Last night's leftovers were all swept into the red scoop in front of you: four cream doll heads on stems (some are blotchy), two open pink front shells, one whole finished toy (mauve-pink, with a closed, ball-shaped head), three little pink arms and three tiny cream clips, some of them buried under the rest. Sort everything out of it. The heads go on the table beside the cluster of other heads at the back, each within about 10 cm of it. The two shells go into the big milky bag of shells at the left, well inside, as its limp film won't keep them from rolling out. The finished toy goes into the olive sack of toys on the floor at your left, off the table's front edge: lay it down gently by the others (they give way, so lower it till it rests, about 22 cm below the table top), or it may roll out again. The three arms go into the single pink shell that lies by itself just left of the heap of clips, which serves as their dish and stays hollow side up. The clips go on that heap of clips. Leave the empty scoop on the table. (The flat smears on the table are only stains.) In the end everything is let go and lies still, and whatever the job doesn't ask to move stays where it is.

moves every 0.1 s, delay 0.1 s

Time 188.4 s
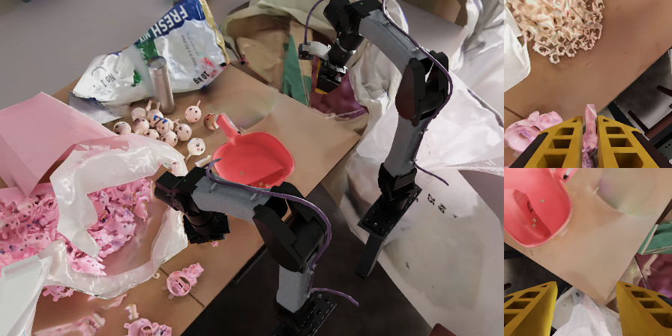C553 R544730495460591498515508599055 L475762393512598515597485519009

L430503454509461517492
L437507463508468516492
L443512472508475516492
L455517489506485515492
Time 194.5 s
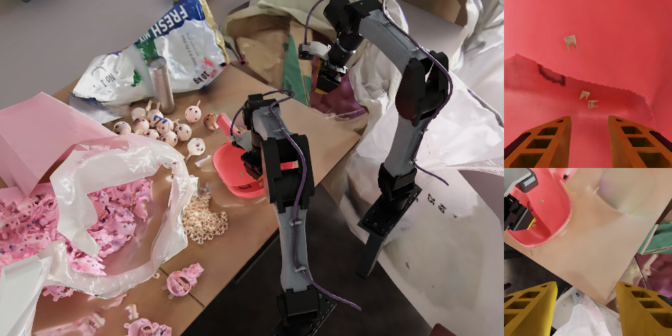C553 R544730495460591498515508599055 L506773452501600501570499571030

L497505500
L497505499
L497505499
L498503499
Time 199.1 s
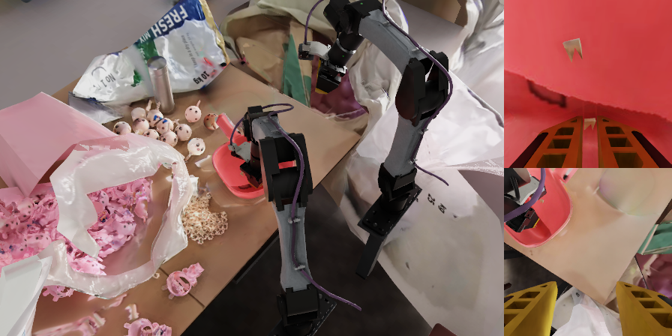C553 R544730495460591498515508599055 L505782451498600498571503570009

L496420493
L478426474503496501492
L462435459505494503492
L448451447507492504492
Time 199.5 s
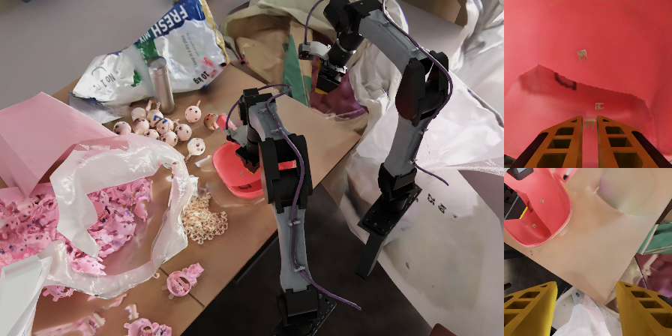C553 R544730495460591498515508599055 L500767451497600502570501571009

L442465445507492505492
L442483451508493506492
L442494460511494508492
L445507468512496509492
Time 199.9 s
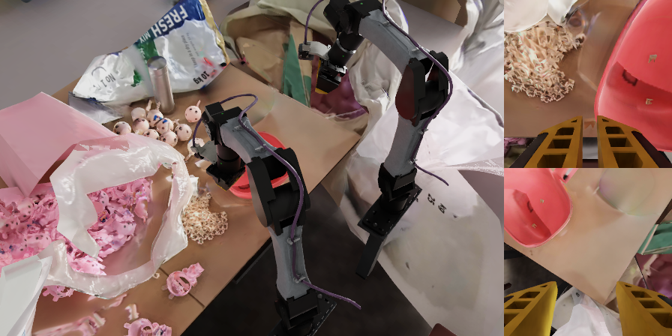C553 R544730495460591498515508599055 L482762432495600504560500580009

L447514475513497509492
L460519489512499509492
L471520500512501508492
L482512510511502508492
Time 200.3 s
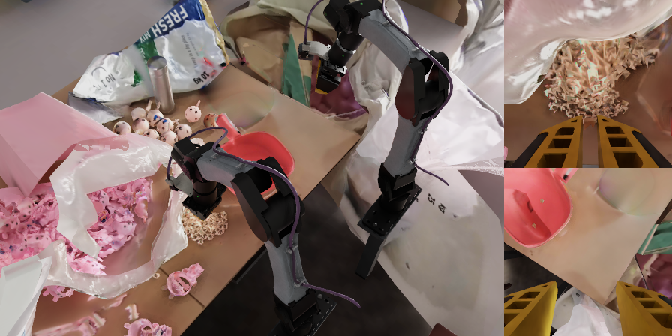C553 R544730495460591498515508599055 L468774418491599506554499584009

L488508514509503506492
L491505514507502504492
L494507511506501503492
L497505508504500501492
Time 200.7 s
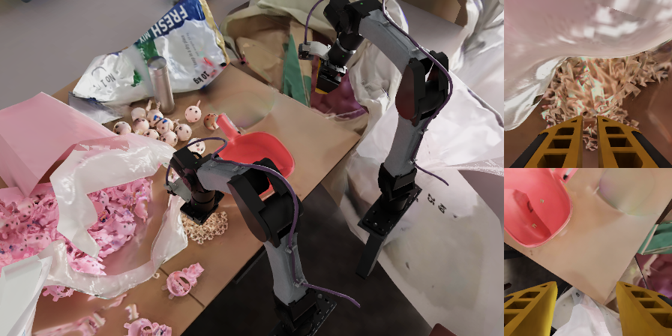C553 R544730495460591498515508599055 L465779420486598512557498582009

L498500506503500501492
L497495507504500501492
L498493507503500501492
L499493505
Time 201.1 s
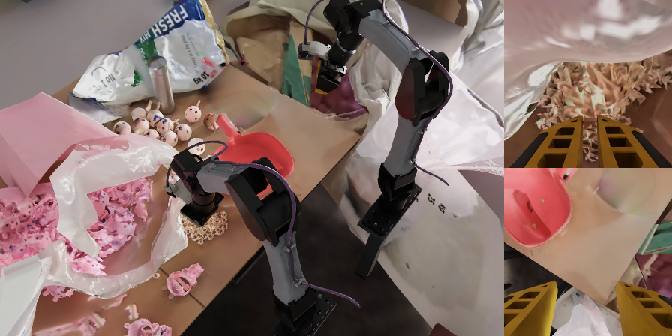C553 R544730495460591498515508599055 L465781420486598513557497582009

L499494505
L499494505
L499494505
L499494504
L499494504
L498494504
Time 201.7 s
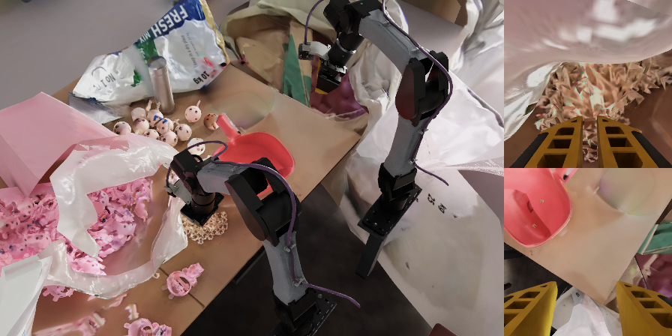C553 R544730495460591498515508599055 L465781421486598513557497582009

L498494503
L498495502
L500497500
L501498500
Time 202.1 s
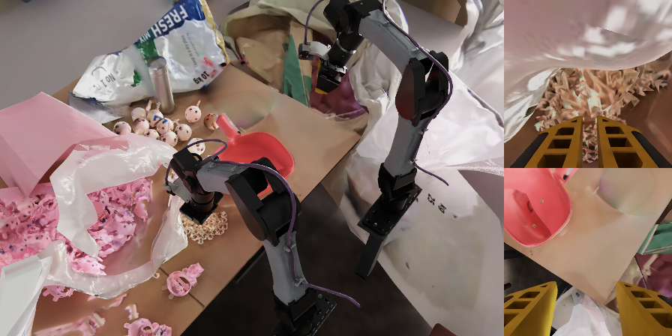C553 R544730495460591498515508599055 L464781422486598515557496582009

L500498500
L500498499
L500498499
L500498500
L501498500
L500498500
L500498500
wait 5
L500500499500500500514
L500500499500500500513
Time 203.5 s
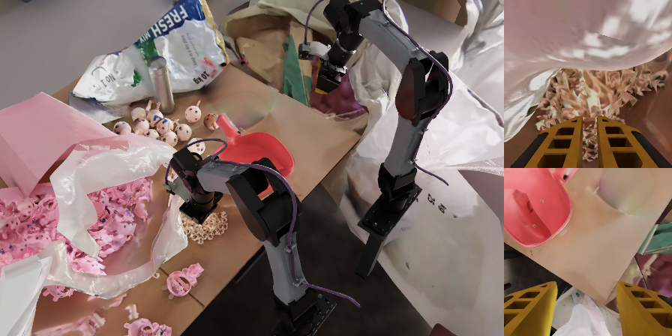C553 R544730495460591498515508599055 L464780422485598515557496582009

L500500500500500500510
hold
hold
hold
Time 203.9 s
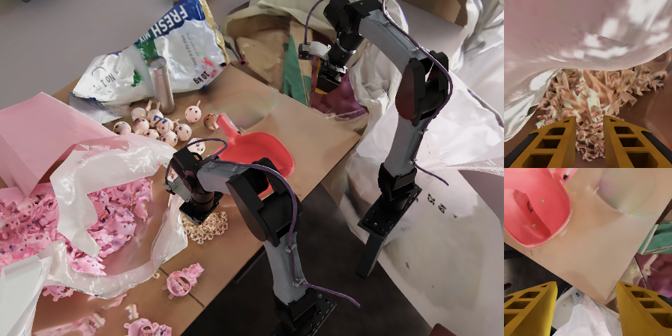C553 R544730495460591498515508599055 L464780422485598515557496582021

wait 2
L502486498
L503472496
L511455506501498502500
L519445516502496504500
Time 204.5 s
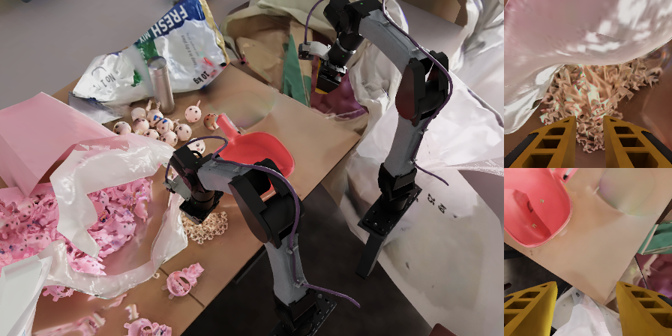C553 R544730495460591498515508599055 L465775422485598516557496582021

L533447527501494506505
L543454532500491507505
L548472536498488508505
L548485538498485510500
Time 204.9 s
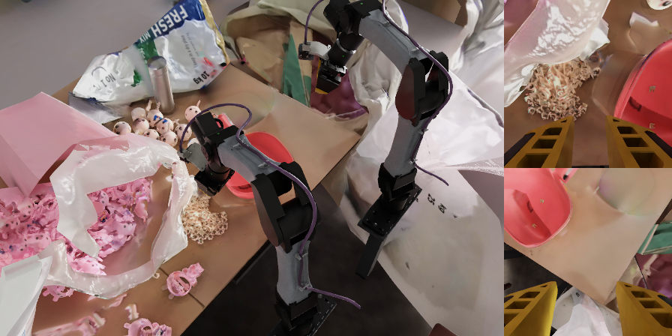C553 R544730495460591498515508599055 L476757434479595522556493583026

L546502540498484510500
L543518543498484510500
L530539539497484509500
L520550536497485509500
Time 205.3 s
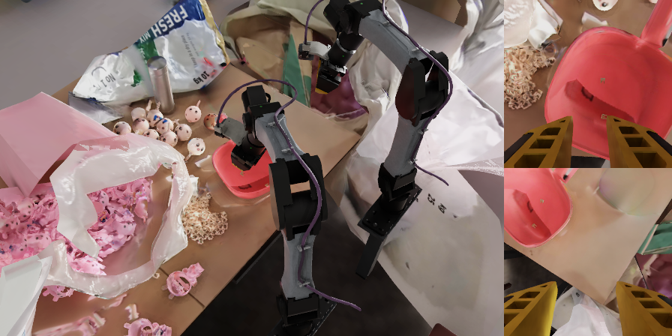C553 R544730495460591498515508599055 L495754450471593523550494586027

L498552526498488508500
L483548522500491508500
L477538516501495507500
L478534512501497506500
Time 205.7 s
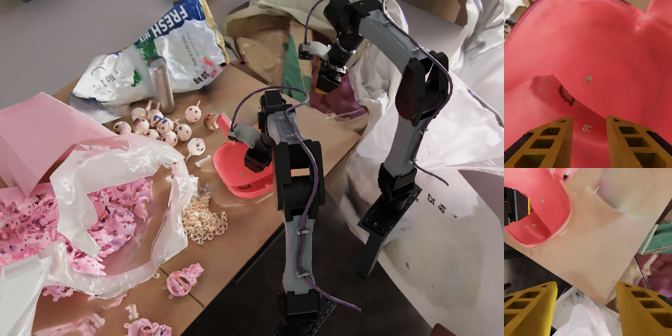C553 R544730495460591498515508599055 L499767457467593518543498590027

L481528506500497506500
L485525501498498505500
L489522498496499505500
L490522497495499505500
